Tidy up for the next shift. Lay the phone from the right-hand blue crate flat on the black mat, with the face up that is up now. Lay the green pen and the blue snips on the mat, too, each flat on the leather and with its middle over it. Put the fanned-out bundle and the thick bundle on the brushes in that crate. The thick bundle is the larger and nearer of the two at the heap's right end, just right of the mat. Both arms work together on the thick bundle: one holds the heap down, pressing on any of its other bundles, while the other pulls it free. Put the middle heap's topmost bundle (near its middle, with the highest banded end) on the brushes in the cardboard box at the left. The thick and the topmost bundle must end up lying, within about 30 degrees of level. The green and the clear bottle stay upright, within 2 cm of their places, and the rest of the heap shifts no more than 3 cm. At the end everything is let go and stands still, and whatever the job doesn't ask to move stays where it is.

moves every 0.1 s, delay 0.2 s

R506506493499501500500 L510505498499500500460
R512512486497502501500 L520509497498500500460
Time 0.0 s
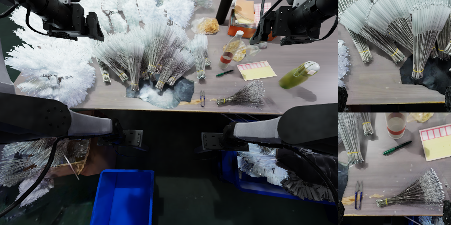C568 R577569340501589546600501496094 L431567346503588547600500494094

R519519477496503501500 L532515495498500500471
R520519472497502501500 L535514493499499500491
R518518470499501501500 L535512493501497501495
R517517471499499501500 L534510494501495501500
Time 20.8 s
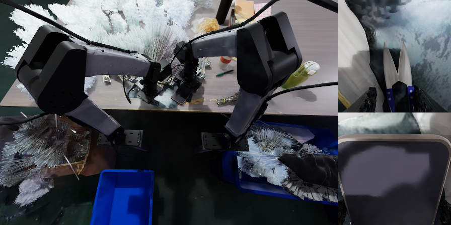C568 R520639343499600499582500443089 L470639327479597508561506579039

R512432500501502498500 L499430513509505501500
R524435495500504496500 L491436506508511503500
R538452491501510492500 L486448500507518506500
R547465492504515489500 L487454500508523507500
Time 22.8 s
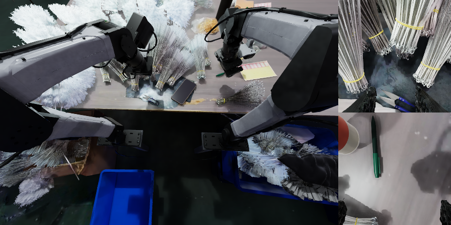C568 R569614356534591522528512405089 L470608346505590543599502485039

R514514508499503496500 L512476518513519496500
R511514506498501496500 L512479515511513496500
R509514505497501496500 L511481514509508496500
R509514504497501496500 L509483513508504496500
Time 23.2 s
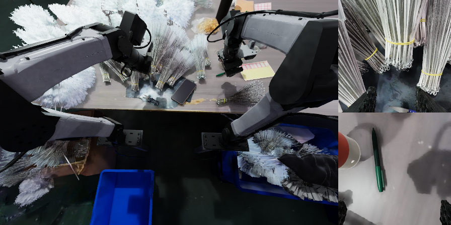C568 R572617359536591523525514404089 L471608351513588546594503467039

R509515504497501496500 L507486512507502496500
R509515503497500496500 L507486512507501495500
R509514503496500496500 L507485511507501495500
R509514502496500496500 L506486510507501495500
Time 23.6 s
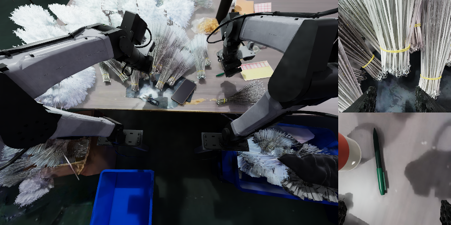C568 R572619360536590523525515404089 L472609353515587547593503464039

R509513503496500496500 L507487509507501496500
R508511502496500496500 L506486508507500496500
R508510501496500496500 L506485508506500496500
R508509500496500496500 L505483507506500496500
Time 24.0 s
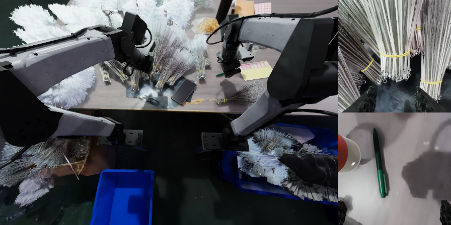C568 R573621361536590523524514404089 L472610354515587547593503464039

R508508500496500496500 L505482507506500496500
R508508499496500496500 L505481507507500496500
R508508499496500496500 L505481507507500496500
R506507499497499497500 L505482506506500496500
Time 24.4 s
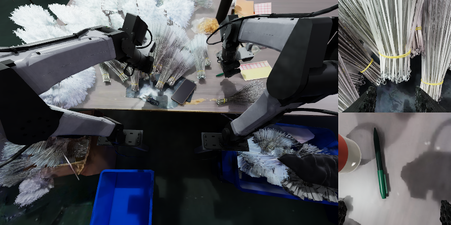C568 R573621361537590522524514404089 L472610354515587547593503464039

R504503500498499498500 L504483505506500496500
R502501500 L503484503505500497500
L503486503504500497500
L502491502
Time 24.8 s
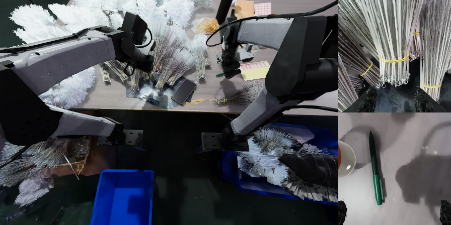C568 R575623361539590520525511404089 L473608355517585550593502464039

L502496502
hold
hold
hold
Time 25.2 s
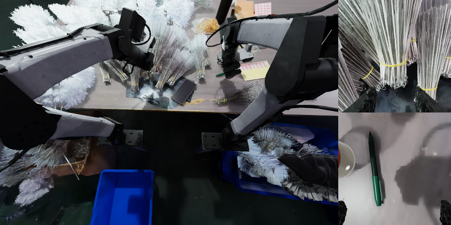C568 R575623361539590520525510404089 L474606355519584552593502464039

R499507507500501500460 L501507505500500500524
R499513514500501500460 L502515509500500500524
R498518521500501500464 L503521512500500501513
R498516526503502501484 L502529513
